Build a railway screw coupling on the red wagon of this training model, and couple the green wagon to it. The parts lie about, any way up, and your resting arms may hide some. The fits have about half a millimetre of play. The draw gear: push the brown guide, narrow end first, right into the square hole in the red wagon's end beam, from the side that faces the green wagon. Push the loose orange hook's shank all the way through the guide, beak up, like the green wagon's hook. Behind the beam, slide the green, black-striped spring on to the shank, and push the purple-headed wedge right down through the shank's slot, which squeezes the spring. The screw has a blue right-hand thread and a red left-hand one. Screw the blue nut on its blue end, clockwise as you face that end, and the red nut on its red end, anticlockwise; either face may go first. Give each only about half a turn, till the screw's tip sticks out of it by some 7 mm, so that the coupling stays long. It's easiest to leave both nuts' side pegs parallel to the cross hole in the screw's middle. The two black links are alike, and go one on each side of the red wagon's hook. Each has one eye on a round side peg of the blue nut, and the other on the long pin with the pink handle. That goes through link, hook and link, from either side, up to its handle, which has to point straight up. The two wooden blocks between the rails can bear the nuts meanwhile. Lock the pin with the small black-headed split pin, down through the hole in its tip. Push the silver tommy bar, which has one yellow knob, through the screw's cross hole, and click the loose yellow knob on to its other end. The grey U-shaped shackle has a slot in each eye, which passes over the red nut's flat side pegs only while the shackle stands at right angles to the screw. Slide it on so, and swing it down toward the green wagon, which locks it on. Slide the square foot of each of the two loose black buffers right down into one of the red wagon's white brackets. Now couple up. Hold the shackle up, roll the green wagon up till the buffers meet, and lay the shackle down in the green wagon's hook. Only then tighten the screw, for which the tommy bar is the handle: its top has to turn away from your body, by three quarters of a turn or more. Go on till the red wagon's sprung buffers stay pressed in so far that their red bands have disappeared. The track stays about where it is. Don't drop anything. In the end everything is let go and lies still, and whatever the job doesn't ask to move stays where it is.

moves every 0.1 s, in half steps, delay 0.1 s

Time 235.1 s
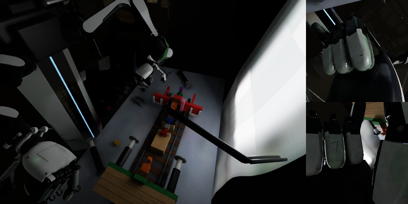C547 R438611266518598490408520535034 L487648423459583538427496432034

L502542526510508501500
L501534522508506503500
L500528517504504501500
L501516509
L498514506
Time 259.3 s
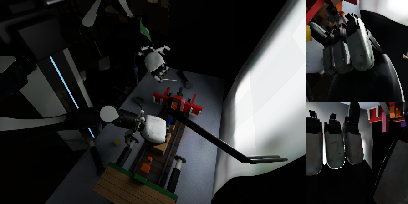C547 R502635326510569572404489525069 L511621403497600494527495404018

R559548514521496501500 L462490426492522493490
R555548506520496503500 L459492429493520495490
R539542509514498503500 L456498430496520494490
R525534515508500501500 L455504429496522492490
R512530519504498499500 L452506431498522493490
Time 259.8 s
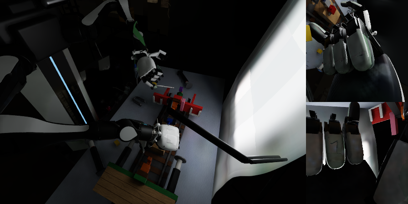C547 R514645328508557582403485520069 L503619385505599490510489401018

R504520518 L447518433501522496490
R501512509 L446526437504524495490
R499504502 L453526452503522497490
L454532461507522498490
L455540463510522497490
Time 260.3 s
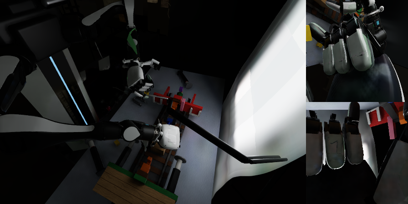C547 R514647331507555583403484519069 L494623374508599491495491401018

L455548463508526501490
L455548463505526504490
L483550458505522504490
L497534472501514504490
L502516488495506502490
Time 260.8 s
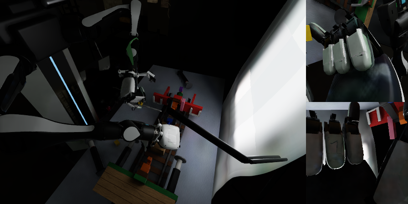C547 R514647331507555583403484519069 L487634364508600496476498403018

L496508501491498501490
L500530487486500504490
L501534485485500506490
L502550482485502501490
L504558482486504497490
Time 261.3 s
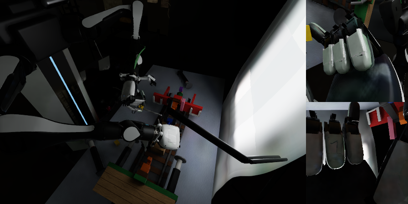C547 R514647331507555583403484519070 L488637362511599489471493405018

L495556490492504499490
L495540490495506496490
L495528490494504498490
L499518491494504498490
L502516494496502499490
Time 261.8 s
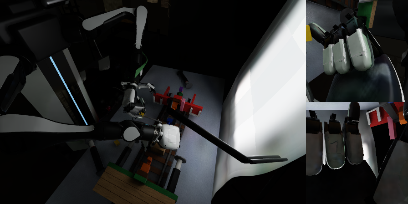C547 R514647331507555583403484519070 L487648360514598484466489407018

L506512496497502497490
L506512494497502497490
L506512494499504496490
L508512494499504496490
L506508496
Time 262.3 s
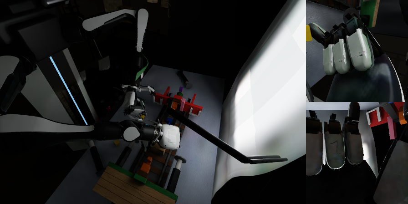C547 R514647331507555583403484519070 L488651359516597483463490408018

L505504498
hold
L503498499
L503496499
L503496499
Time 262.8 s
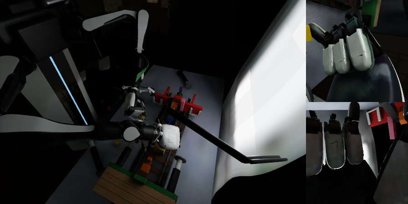C547 R514647331507555583403484519070 L489652359517597483462490408018

hold
hold
hold
hold
R501508504
R502514507
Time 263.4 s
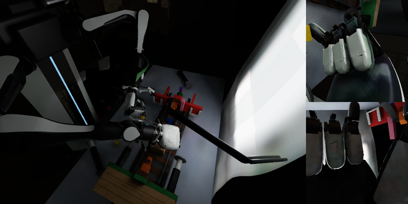C547 R514647331507555583403484519070 L489651358517597482462490408018

R499518508499500502500
R500514513
R500512513
R500514513
R498514512
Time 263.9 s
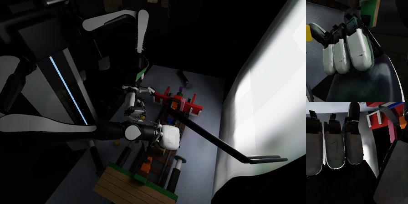C547 R515650333508555583403484520070 L489651358517597482462490408018

R497510508497498501460
R498504506497498501460
R501500504500500500460
R501500504500500500460
R499502504500498500461
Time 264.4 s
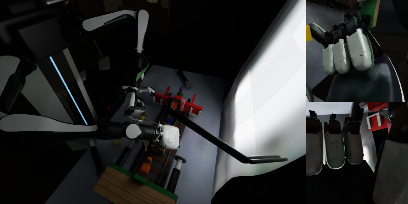C547 R515651333508556583403484520042 L489651358517597482462490408018

R499502504500498500461
R499500504500500500461
hold
hold
hold
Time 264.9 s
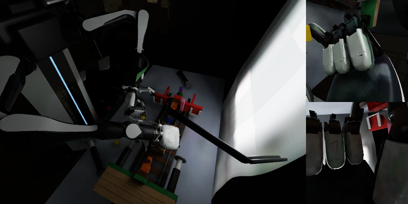C547 R515651333508556582403484520042 L489651358517597482462490408018

hold
L505500504499502497490
L511502506499506496490
L514502507499506496490
L521500507498504493490
L517500506
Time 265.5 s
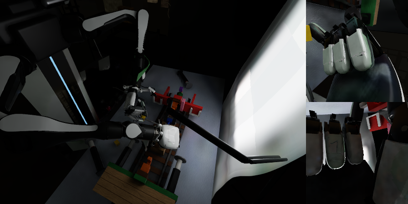C547 R515651333508556582403484520042 L490651359518596480458489410018

L511502506499502497490
L508500503
L506500502
L504500501
hold
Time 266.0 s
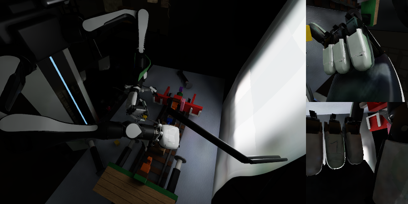C547 R515651333508556582403484520042 L491652360519596480458489410018

hold
L505498498502500501490
L506498494
L510498491
L507498492
L506500494
L506500496
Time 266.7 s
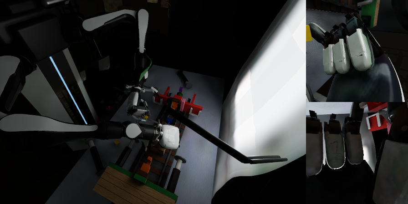C547 R515651333508556582403484520042 L493651359519596480458490410018

L506500496
L508500496
L508500496
L508500494
L506500496
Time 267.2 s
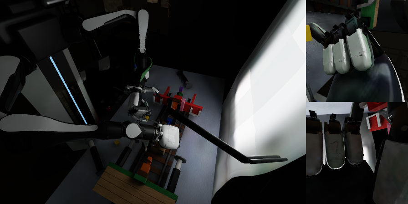C547 R515651333508556582403484520042 L494651358519596480457490410018

hold
hold
hold
L505500498505500498490
L508500494508500496490
L513500494496500501490
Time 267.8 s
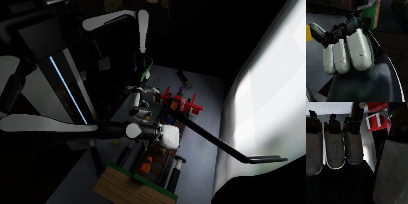C547 R515651333508556582403484520042 L495651358519596482457492410018

L515500494482500509490
L518500496500500500490
L518500496521500488490
L517496493504498495490
L517496493480498508490
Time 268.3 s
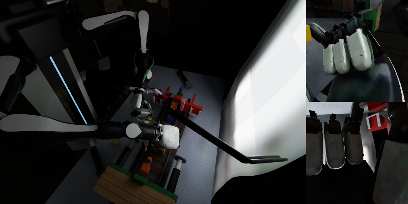C547 R515651333508556582403484520042 L498651356519597483457493410018

L516500495495500502490
L521498495519500488490
L516496495511498491490
L509496499494498500490
L504500501490500503490
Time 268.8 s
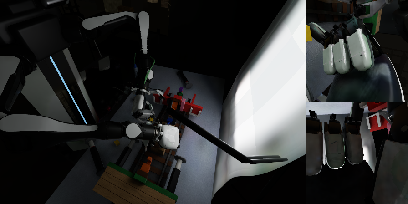C547 R515651333508556582403484520042 L500652355519597483457493410018

hold
hold
hold
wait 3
L507500498505500498490
L510498495508500494490
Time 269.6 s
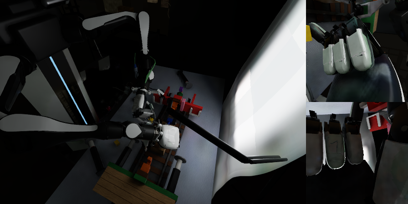C547 R515651333508556582403484520042 L500651355518597481456491410018

L513498492496498501490
L513498492482500509490
L515500494497500501490
L517500493519500488490
L515498493506498496490
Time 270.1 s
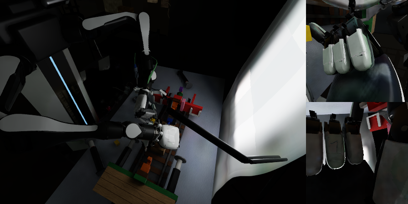C547 R515651333508556582403484520042 L503651354518597481456491411018

L513498492480498508490
L515502494495500502490
L517500493518498489490
L513498494511498493490
L505500498494498500490
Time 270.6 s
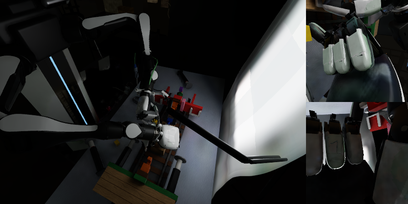C547 R515651333508556582403484520042 L505651352520597484456494410018

L502500501492500504490
hold
hold
hold
hold
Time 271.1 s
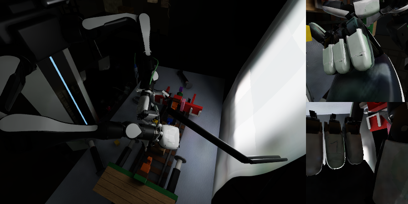C547 R515651333508556582403484520042 L506651352518597481457490410018

L503500499505500498490
L506500496508500494490
L508500496496498501490
L508500496482498509490
L506502500499500502490
L506500500520500490490
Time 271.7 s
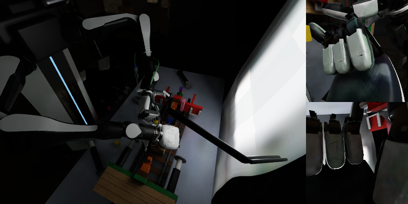C547 R515651333508556582403484520042 L507651352517596479457488411018

L505498498505498498490
L503500499481498506490
L501502503490500505490
L504502501507500498490
L503498499510500497490
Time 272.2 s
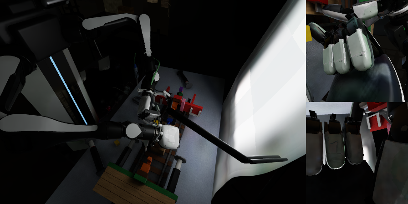C547 R515651333508556582403484520042 L507651352517596479457488411018

hold
hold
hold
hold
L503500499
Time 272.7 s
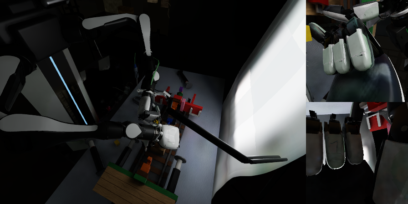C547 R515651333508556582403484520042 L507651351518597481457490410018

L505500498
L508502496
L508502496
L505500498
hold
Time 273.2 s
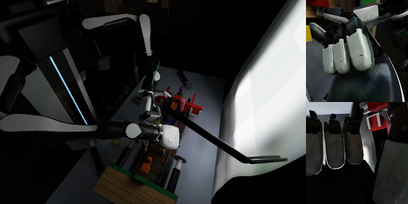C547 R515651333508556582403484520042 L508651351518597481457490410018

hold
hold
R500500500500500500531
R500500500500500500531
R500500500500500500526
R501500496500500500516
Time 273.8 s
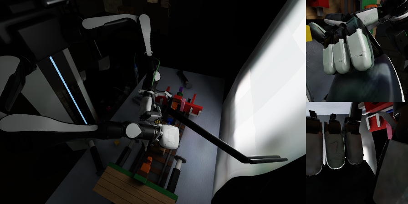C547 R514651334507556583403484519057 L509651351518597481457491410018

R502498494500500500510
R504498495500502500507
R503500497500502500506
R501500496500500500506
R501498496500500500505
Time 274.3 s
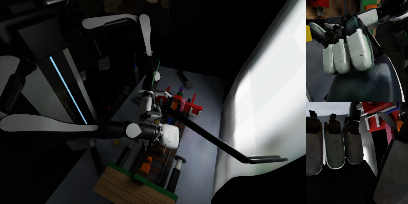C547 R514651334507556583403484519062 L509651351518597481457491410018

R501498496500500500505
R501498498500500500505
R501498498500502500505 L496506501494500492490
R501500498500500500505 L494510500489500483490
L488518504489500482490
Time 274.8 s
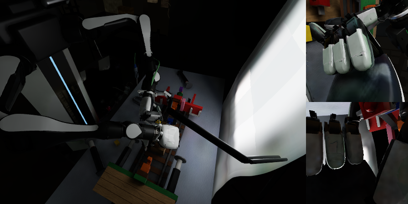C547 R514652334507556583403483519063 L509652351526594477456491411018

L488518504489500482490
L490520503489498482490
L495520502488498481490
L495520502488500481490
L497520501486500478490
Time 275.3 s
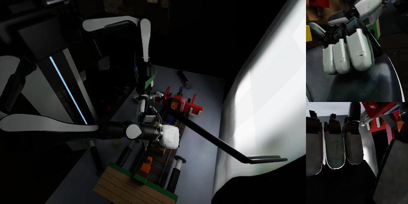C547 R514651334507556583403483519063 L509655351545583468454491412018

L497514501491498489490
L497510501
hold
hold
hold
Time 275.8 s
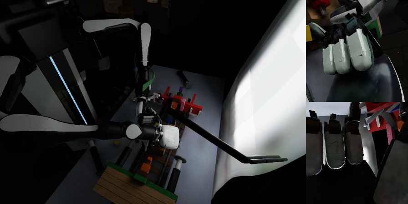C547 R514651334507556583403483519063 L508656351550579465454490412018

R500478481
R500458462
R484438454495502496500
R466428452487500494500
R452418448486498497474
R453408446492502499474
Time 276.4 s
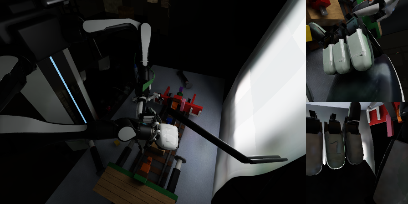C547 R510641327504561579402485517062 L508656351550579465454489412018

R445430451489500496482
R434456458482494492493
R443480474484492497500
R439494492484490497500
R432502502480484495500
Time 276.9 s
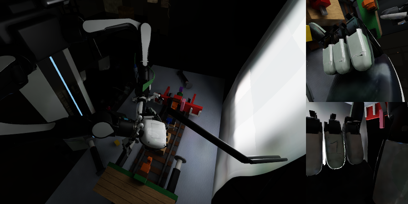C547 R498630318503571570401491513042 L508656351550579465454489412018

R440506507484486497500
R440508513486486497500
R431508516480482495500
R437506518484484497500
R436506525486482497500
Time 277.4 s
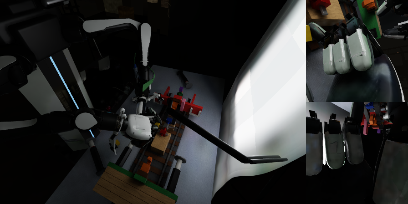C547 R483631322497582558400496499042 L508656351550579465454489412018

R431506527484478497500
R442506522488482498500
R442508528489478496500
R436510531486474493500
R449510525492482497500
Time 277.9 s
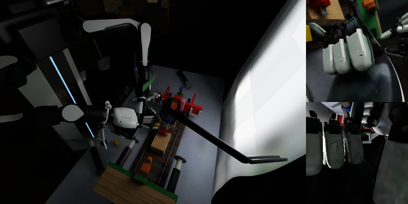C547 R470632327492589546402501481042 L508656351550579465454489412018

R454520522493478502500
R456528518489470501500
R452540515490466503500
R452548515494464506500
R450552510495464509500
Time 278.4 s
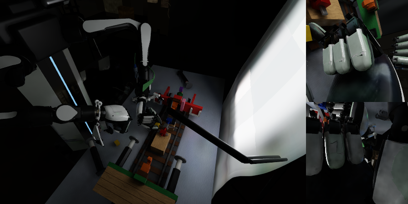C547 R460639333482591537410499457042 L508656351550579465454489412018

R444552508494464513500
R454554505490466511500
R466550507487468506500
R480534508494480504500
R497530509495486502500
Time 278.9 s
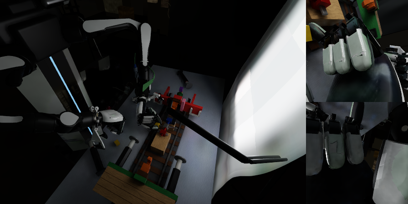C547 R452649334470592524423491437042 L508656351550579465454489412018

R509530505492488497500
R510530508492488497500
R503522510497494501500
R503518503
R503518499
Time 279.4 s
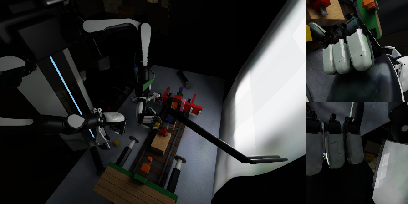C547 R453654335469594517429489431042 L508656351550579465454489412018

R501518496
R499518496
R501516496
R501516496
R501512498
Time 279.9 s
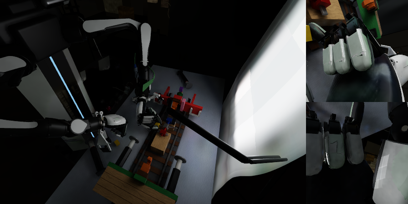C547 R455658333469594516429489431042 L508656351550579465454489412018

R497508501
R497504501
hold
hold
hold
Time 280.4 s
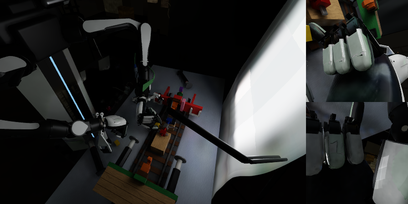C547 R454659333469594516429489431042 L508656351550579465454489412018

R501512498
R503522492
R500520494
R499518496
R501516496
R501518496
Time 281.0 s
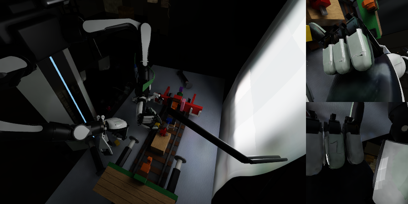C547 R455663332469594516429489431042 L508656351550579465454489412018

R501514496
R501514496
R503514497
R501512496
R501508498500498500460
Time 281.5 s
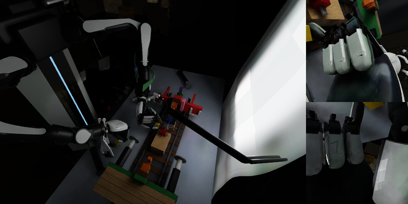C547 R456665331469594517429490431042 L508656351550579465454489412018

R499508497499498502460
R499504497499500502477
R499502497498500499485
R499502497498500499485
R496504499499500502485
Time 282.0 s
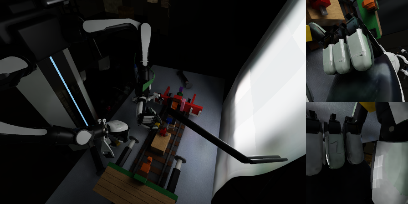C547 R456666331470594517429490430018 L508656351550579465454489412018

hold
hold
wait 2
R496472501
R490440503
R491408514499494489490
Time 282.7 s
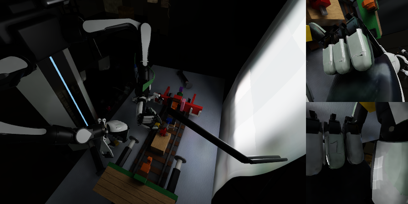C547 R453663331465592516430486430018 L508656351550579465454489412018

R496386524500488477490
R509396524501488479490
R527408520502488482490
R562416515500488477490
R581420515500486477490
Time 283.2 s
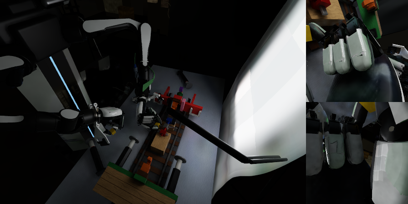C547 R454645336473595514435493425018 L508656351550579465454489412018

R588434515501486479490
R585446517501488484490
R577456516500490487490
R578464514500488487490
R580470513502488488490
